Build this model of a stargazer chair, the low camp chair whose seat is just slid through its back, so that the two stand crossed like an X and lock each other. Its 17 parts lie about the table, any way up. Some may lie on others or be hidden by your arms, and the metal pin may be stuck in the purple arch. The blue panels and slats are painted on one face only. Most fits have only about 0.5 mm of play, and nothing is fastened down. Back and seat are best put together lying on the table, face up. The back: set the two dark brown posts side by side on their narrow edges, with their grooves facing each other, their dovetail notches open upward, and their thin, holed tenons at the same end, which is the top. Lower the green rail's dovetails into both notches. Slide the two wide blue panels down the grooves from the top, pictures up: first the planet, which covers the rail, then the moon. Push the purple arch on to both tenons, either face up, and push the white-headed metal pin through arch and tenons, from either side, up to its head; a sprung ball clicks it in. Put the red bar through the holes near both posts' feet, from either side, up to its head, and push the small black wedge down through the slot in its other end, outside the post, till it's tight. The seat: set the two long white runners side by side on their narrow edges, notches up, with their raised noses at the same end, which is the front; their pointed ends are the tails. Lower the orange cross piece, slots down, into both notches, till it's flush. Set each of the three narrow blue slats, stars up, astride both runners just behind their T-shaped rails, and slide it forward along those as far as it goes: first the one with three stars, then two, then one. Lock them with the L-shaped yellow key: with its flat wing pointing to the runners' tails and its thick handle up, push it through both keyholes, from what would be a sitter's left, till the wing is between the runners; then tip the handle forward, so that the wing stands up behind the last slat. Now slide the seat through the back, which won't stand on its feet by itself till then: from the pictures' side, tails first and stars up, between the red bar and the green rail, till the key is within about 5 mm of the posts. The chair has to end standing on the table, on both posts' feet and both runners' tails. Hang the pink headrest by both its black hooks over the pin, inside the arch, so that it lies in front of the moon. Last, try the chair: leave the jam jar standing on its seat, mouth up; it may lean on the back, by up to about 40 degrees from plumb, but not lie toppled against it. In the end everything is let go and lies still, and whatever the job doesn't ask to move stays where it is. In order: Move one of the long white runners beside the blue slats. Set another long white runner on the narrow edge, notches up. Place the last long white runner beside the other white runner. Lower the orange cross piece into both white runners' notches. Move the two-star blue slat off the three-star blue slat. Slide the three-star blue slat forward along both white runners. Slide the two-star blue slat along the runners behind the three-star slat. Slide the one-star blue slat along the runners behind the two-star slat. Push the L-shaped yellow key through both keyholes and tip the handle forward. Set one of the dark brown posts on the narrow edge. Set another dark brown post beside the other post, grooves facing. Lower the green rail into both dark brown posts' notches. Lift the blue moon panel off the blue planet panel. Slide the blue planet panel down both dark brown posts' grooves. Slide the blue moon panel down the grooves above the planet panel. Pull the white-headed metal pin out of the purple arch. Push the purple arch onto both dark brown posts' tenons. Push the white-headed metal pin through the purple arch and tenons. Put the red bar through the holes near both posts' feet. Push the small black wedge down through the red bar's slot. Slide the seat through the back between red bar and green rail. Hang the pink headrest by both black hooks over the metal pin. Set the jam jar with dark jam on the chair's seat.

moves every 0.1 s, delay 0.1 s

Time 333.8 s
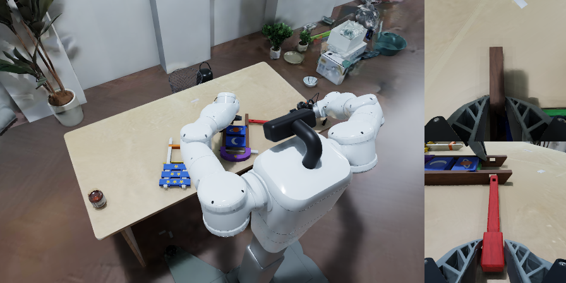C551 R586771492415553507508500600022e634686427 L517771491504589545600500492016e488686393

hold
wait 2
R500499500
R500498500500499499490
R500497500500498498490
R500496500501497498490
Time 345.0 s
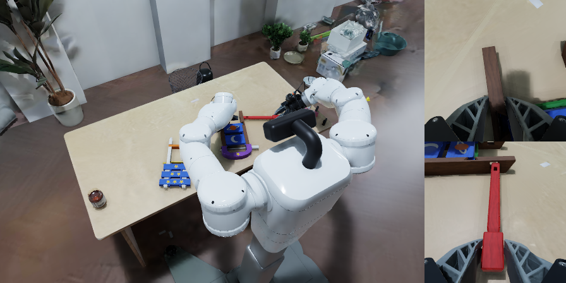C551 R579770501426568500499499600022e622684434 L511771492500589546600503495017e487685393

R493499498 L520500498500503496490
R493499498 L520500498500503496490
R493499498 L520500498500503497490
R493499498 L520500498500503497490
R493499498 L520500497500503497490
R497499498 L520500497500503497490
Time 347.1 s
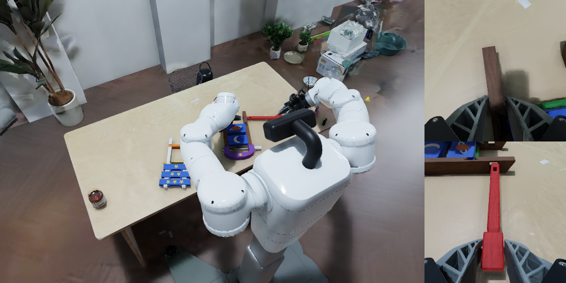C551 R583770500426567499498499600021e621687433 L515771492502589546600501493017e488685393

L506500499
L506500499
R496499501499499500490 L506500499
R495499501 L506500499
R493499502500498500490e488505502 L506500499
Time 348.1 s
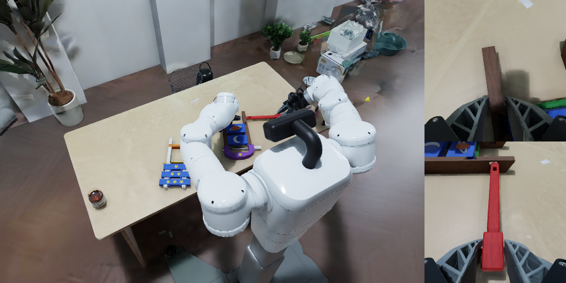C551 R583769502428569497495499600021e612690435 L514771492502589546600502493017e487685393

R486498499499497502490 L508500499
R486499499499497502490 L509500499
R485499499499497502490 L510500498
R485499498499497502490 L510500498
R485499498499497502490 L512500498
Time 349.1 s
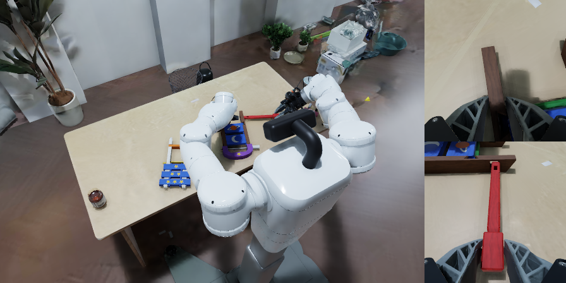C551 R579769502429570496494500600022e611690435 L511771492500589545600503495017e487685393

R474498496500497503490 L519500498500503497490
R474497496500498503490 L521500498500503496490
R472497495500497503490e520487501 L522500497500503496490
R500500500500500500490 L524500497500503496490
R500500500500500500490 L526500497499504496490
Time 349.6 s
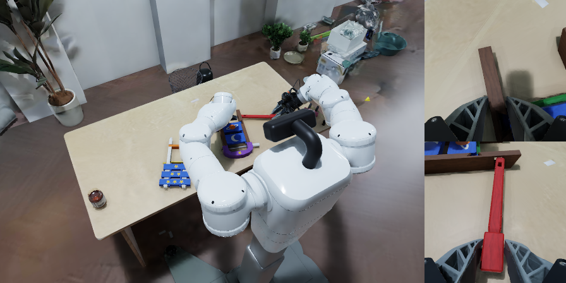C551 R577769502429571496494500600022e613688435 L510771492499589546600504496018e487685393

R497503500 L523500497499503496490
R492501497 L519500498499503496490
R492499497e498500501 L519500498500503496490
R492499498 L518500498500503497490
R492499498 L518500498500503497490
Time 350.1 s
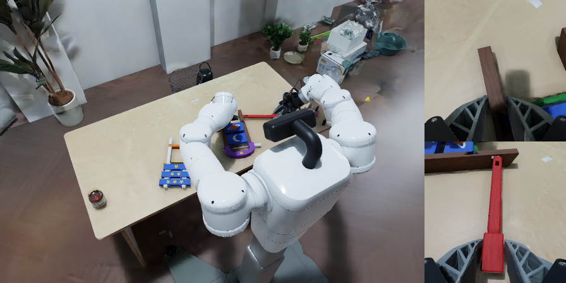C551 R578771503431572497496500600022e613688435 L512771492500589546600503495018e487685393

R491499498 L518500498500502497490
R491499498 L518500498500502497490
R491499498 L518500498499503497490
R491499498 L518500498499503497490
R491499498 L518500498500502497490
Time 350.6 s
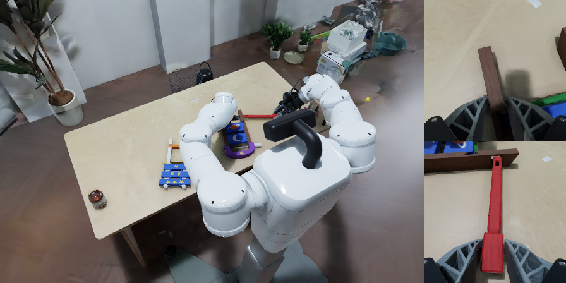C551 R578771503431572497496500600022e613688435 L512771492500589545600503495018e487685393

R491499498 L518500498500502497490
R491499498 L518500498500503497490
R491499497 L518500498500503496490
R491499497 L518500498500502496490
R491499498 L518500498499502497490
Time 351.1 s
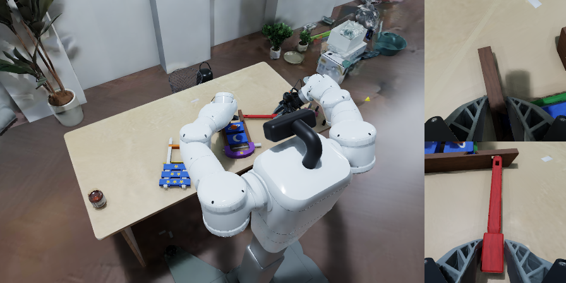C551 R578771503431572498496500600022e613688435 L512771492500589546600503495018e487685393

R491499498 L518500498499502497490
R491499498 L518500498500503497490
R491499497 L518500498500503497490
R491499497 L518500498500503497490
R491499497 L518500498500502497490
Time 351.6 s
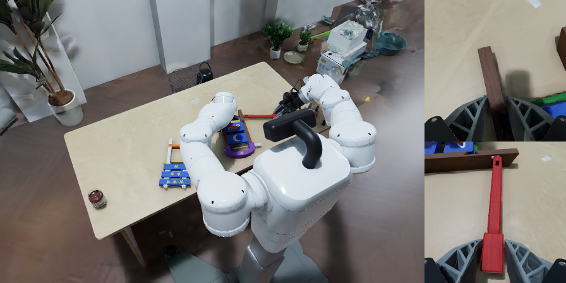C551 R578771503431572498496500600022e613688435 L512771492500589546600503495018e487685393

R491499498 L518500498500502497490
R491499498 L518500497499503497490
R491499497 L517500497499503497490
R491499497 L517500498499503497490
R491499497 L518500498500502496490
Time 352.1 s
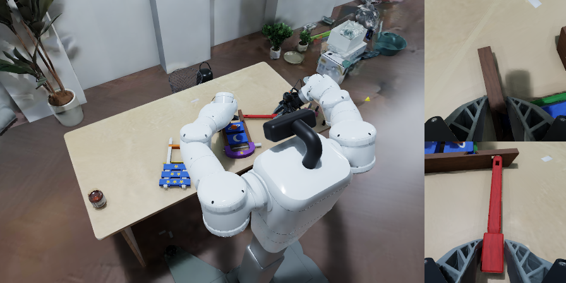C551 R578771503431572498496500600022e613688435 L512771492500589545600503495018e487685393

R491498498 L518500498500502497490
R491498498 L518500498500502497490
R491498498 L517500498500503497490
R491499498 L517500498500503497490
R495499498 L517500498499502497490
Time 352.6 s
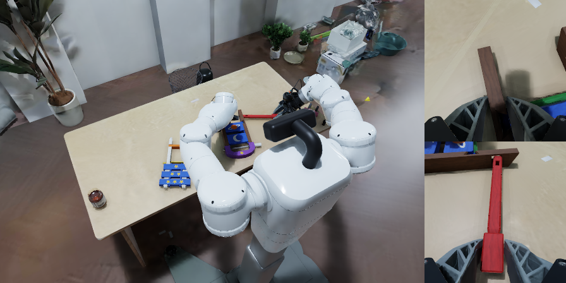C551 R579771503431572497496500600022e612689435 L512771492500589546600503495018e487685393

R498499498 L517500498499502497490
R501499499 L517500498500502497490
R501500500 L515500498500502497490
R502500500 L513500498500502497490
R502500501 L511500498
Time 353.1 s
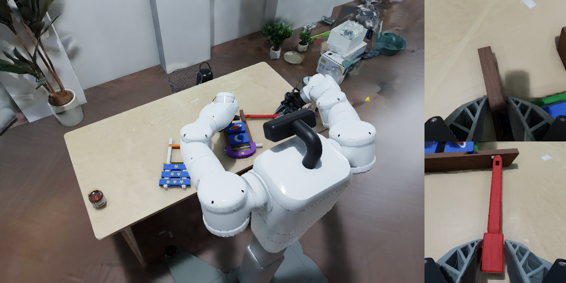C551 R581770503431572497495499600022e610690435 L514771492501589546600502494018e487686393

R502499501 L510500498
L510500499
L509500499
L508500499
L508500499
L508500499
L508500499
L508500499
L508500499
R498499502500499500490 L508500499
R496498504501497500490 L508500499
R495497504503497499490 L508500499
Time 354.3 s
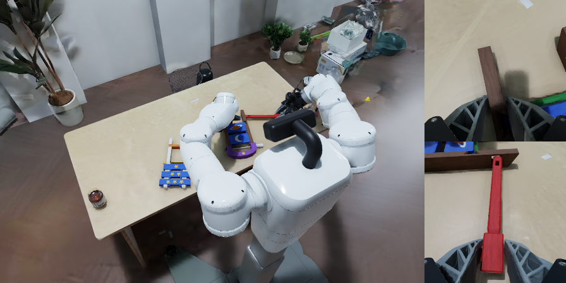C551 R581770503431572497494498600022e610690435 L515771492502589546600501493018e487686393

R495497503 L508500499
R495498501 L508500499
R495498501 L508500499
R495498501 L508500499
R495499501 L508500499
R495499501 L508500499
R495498500 L508500499
R495498500 L508500499
R498499501 L508500499
R501499501 L508500499
R503499502 L508500499
R504499502 L508500499
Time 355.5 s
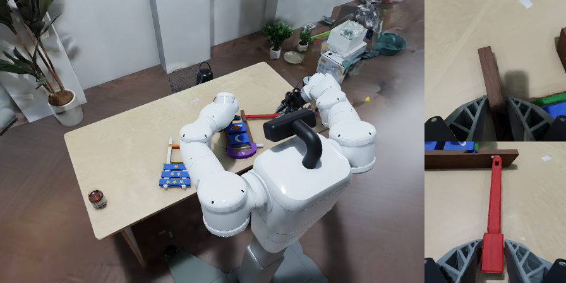C551 R582770504432573498493496600022e610690435 L515771492503589546600501493018e487686393

R503499501 L507500499
R502499501 L506500499
L506500499
L506500499
L505500499
L505500499
L505500499
L505500499
R499499502500498500490 L504500499
R498499503502498499490 L504500499
R498499503 L504500499
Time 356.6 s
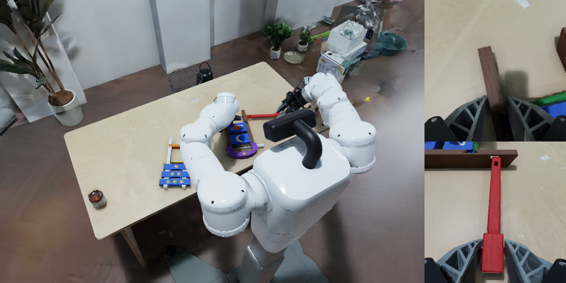C551 R583769505432574498492495600022e611689435 L516771492503589546600500493018e487686393

R498500501 L504500500
R498500500 L504500500
R498500500 L504500499
R498500500 L504500499
R498500500 L504500499
R498500500 L504500499
R498500500 L504500499
R501500501 L504500499
R504500501 L504500499
R507500502 L504500499
R505500501 L503500500
R503501501
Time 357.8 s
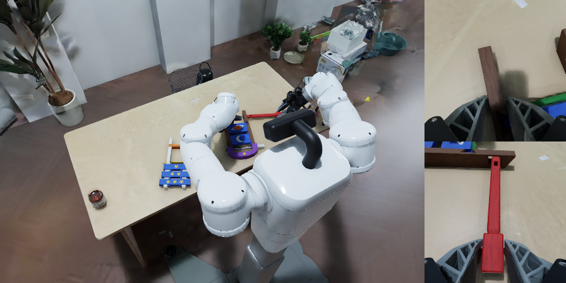C551 R584769505432574499492493599022e611689435 L517771492504589546600499493018e487686393

R502501500
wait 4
R501501500500498500490
R500500500501498499490
hold
hold
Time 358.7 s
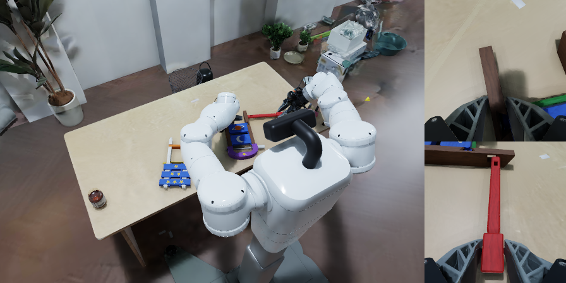C551 R584769505433574499491493599022e611689435 L517771492504589546600499492018e488686393

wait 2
R501500500
R504500500
R503500500
R503500500
R503500500
R503500501
R502500501
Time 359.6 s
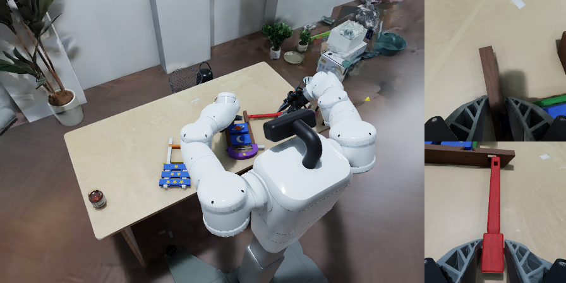C551 R585769505433574499490492599022e611689435 L517771492504589546600499492018e488686393

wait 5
R500500500499498500490
R500500500500500500490
hold
hold
hold
hold
R502500500
R504500500
R503500500
hold
hold
hold
hold
R499501499498498500490
R499501499500500500490
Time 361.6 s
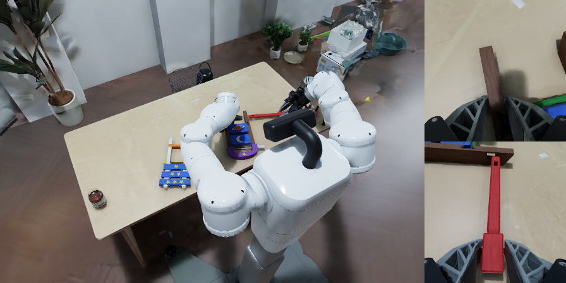C551 R586769505434575499490492599022e613688435 L517771492504589546600499492018e488686393

hold
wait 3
R503500492499502500490
R507500485499504500490
R511499481500505499490e568464485 L500500499
R507497474499503501490e555471482 L501500498
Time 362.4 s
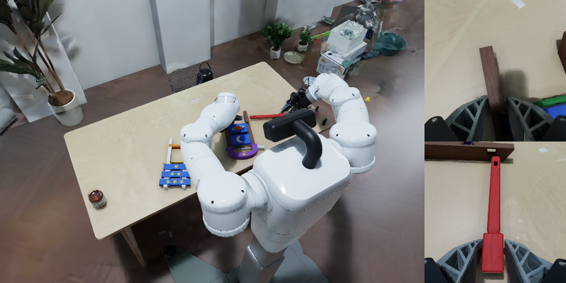C551 R589770502434575503496493600022e624683433 L517771492504589546600499492018e487686393

R504498474498502501490 L503500496500502500490
R504499480499504501490 L505500495
R505498480499505501490 L506500494500503499490
R504499479499505500490 L507500493
R502499480499504500490 L506500494500502499490
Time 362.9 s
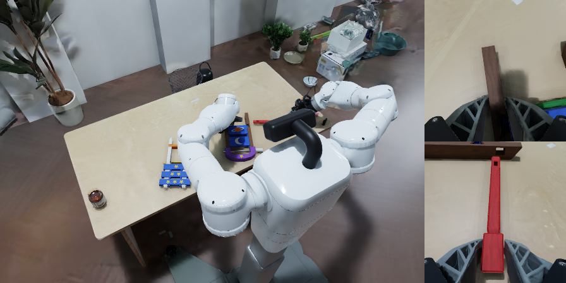C551 R592770491434575507504495600022e642674425 L517771489505589546599500490017e485686392

R501499482499503501490 L506500495500502499490
R502499487499503501490 L506500496
R502500489 L506500496500502500490
R502501491499502500490 L505500497
R503501491 L504500498
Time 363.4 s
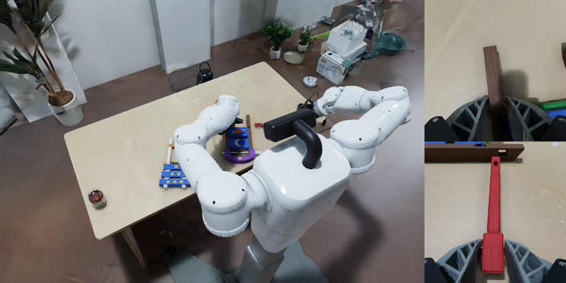C551 R592769484433574509509496600022e648671420 L518771488506589546599500487017e483686392

R503501492499502500490 L504500498
R503501492 L504500498
R502501493499502500490 L504500498e499495502
R502501496 L505500498500501499490e499495502
R501501498 L505500497
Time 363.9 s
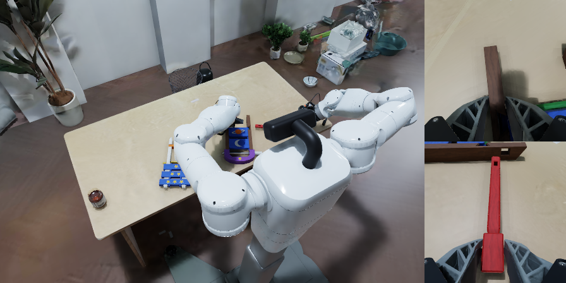C551 R593770481433574510511497599022e650670418 L519771487506589546599500487017e482685392

L505500498
L504500499
L503500499
L503500499
L503500499
L503500499
L502500499
hold
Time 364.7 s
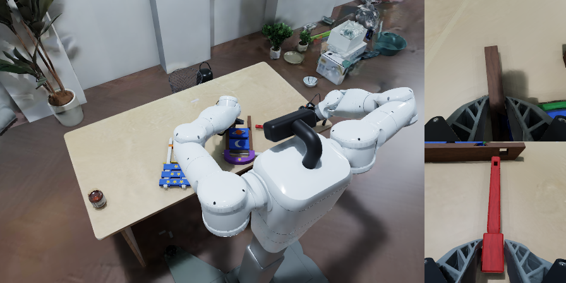C551 R593770481433574510512498599022e650670418 L519771487506589546599500486017e482684392

hold
hold
R499500507501497500490
R497500514501495500490
R497499512501496500490
R497498512501497500490
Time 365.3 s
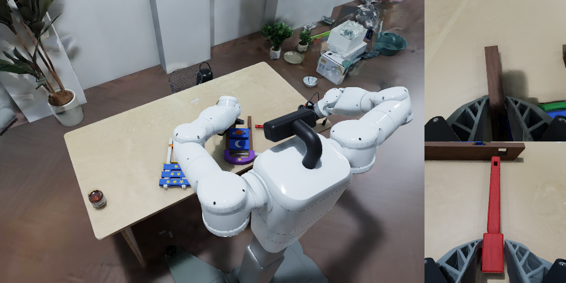C551 R592770484433574507507497600022e647672420 L520771487507589546599500486017e482684392

R497498512501497500490
R495498512501497500490
R497498509
R496498508501498501490
R495498508501497501490
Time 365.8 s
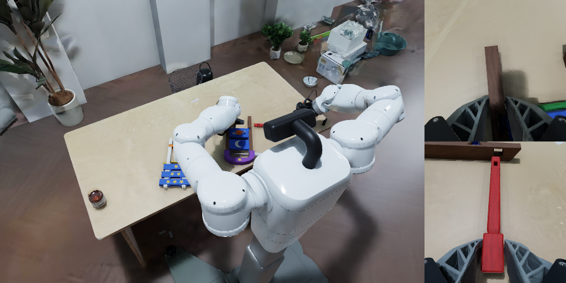C551 R592770488433574504503497600022e644673424 L520771487507589546599500486016e482684392

R496499507
R495499504
R494499502
R495499501
R496498501
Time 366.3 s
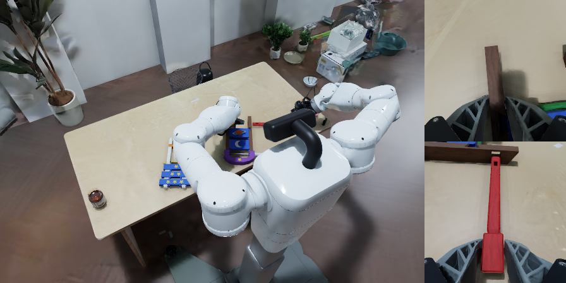C551 R590770489433574503501497600022e642674425 L520771487507589546599500486016e482684392

R497498501
R498498502
R498498502
R498498502
R498499501
hold
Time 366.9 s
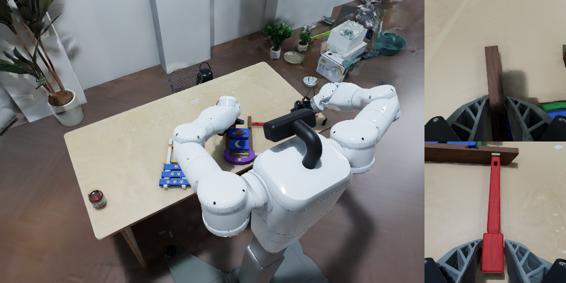C551 R590770490433574503501496600022e642674425 L520771487507589546599500486016e482684392

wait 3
R499499500
R498499500
R497499501
R497500500
R497500500
R497500500
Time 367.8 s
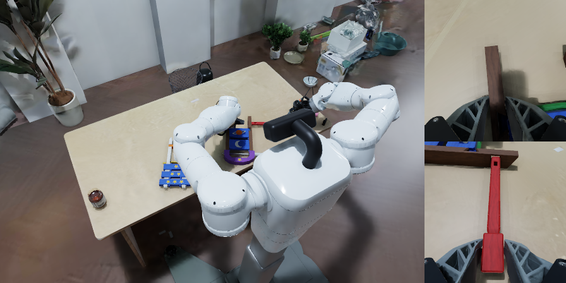C551 R588770490433574503501496600022e641674425 L520771487507589546599500486016e482684392

R496500500
R495500500
R493500500
R490499500
R489499500
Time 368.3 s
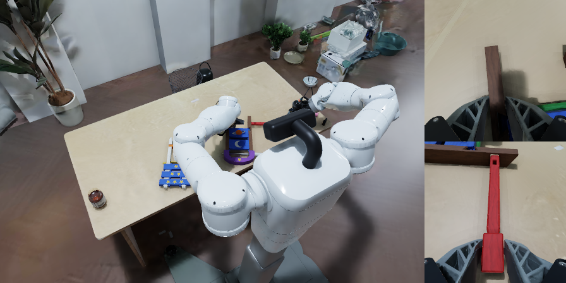C551 R588770490433575504502496600021e641674426 L519771487506589546599500487016e482684392

R488498499 L502500500
R492499500 L502500500
R494499500 L502500500
R493500500
R493500500
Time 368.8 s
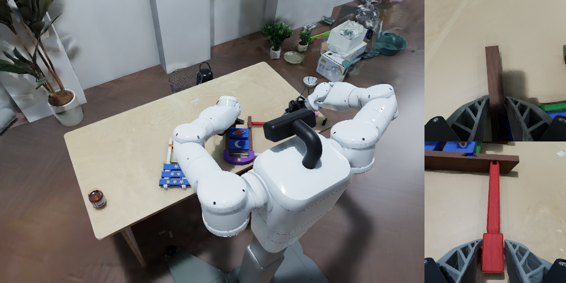C551 R583770490433574503501496600021e640674426 L520771487507589546599500486016e482684392

R493499500
R493499500
R492499501
R493499501
R492499501
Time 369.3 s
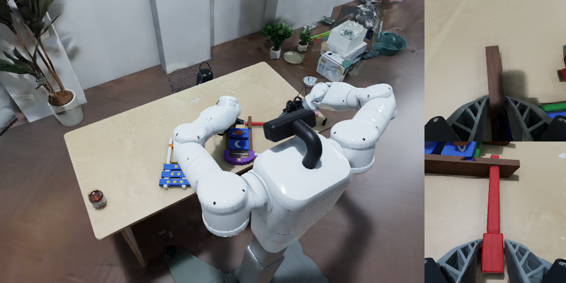C551 R581770490433574503501496600021e640674427 L520771487507589546599500486016e482684392

R490499501
R489498500
R488498500
R500500500500500500490 L503500499
R500500500 L503500499
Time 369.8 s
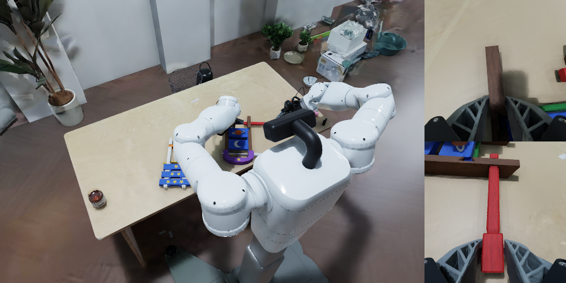C551 R578770490433574503501496600021e639675427 L519771487506589546599500487016e482684392

R503501501
hold
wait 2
R501500500500501499504
R501499499500502499500
R500498498500502499500
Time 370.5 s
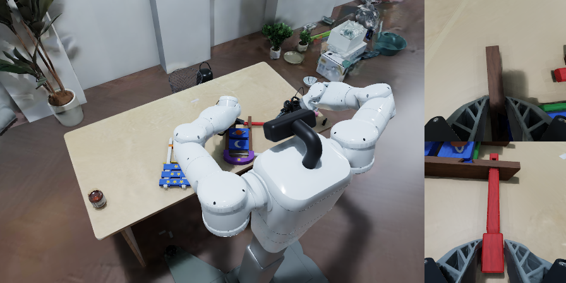C551 R578770490434575504502497600022e639674427 L520771487507589546599500486016e482684392

R499498498500502499500
R496498499
R494498500
R494499500
R492499500
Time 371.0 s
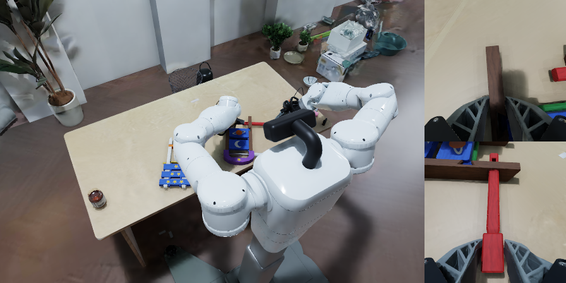C551 R577770489435576505504497600022e640674427 L520771487507589546599500486016e482684392

R491499500
R492499500
R492499500
R491498500
R492498500
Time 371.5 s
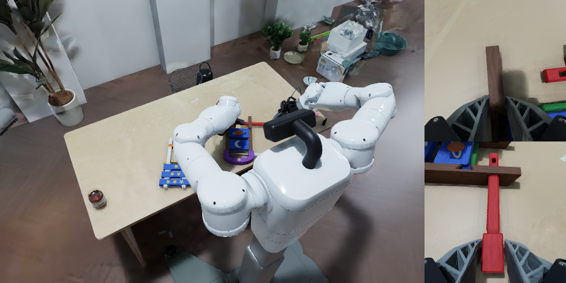C551 R574770490435576505504497600022e639674427 L520771487507589546599500486016e482684392

R492499500
R491499501
R491498500
R492498500
R491499500
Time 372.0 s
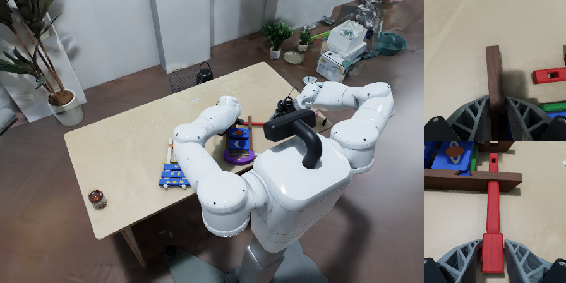C551 R571770490435576505504497600022e638674428 L520771487507589546599500486016e482684392

R491499501
R492499500
R492499500
R492498500
R491498500
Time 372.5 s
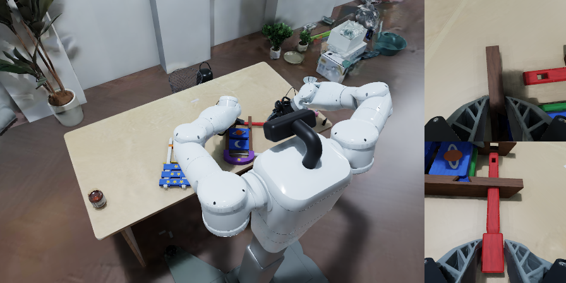C551 R568770490435576505504497600022e637674429 L520771487507589546599500486016e482684392

R491498501
R491498501
R492499500
R492499500
R494498500
